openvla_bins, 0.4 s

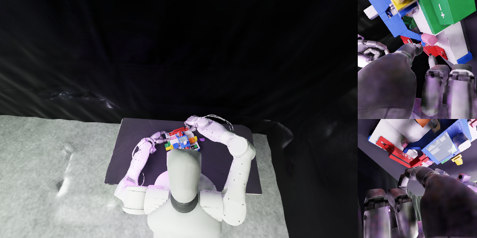R 71 70 1318, -20 50 84, 35 84 -41, 0, tips -32 -91 190, -30 -95 189, -18 -75 99, 1 -78 91, 19 -87 80. L -90 150 1376, 87 19 46, -27 -60 75, 21, tips -42 81 195, -40 109 196, -17 75 101, 3 76 93, 21 82 84. Camera 1324, 2 -53 -85

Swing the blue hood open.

128 124 147 134 135 122 0 128 128 128 128 128 128 128 128 128 128 128 128 128 128 128 128 128 128 128 128 128 60 128 128 128 128 128 128 128 128 128 128 128 128 128 128 128
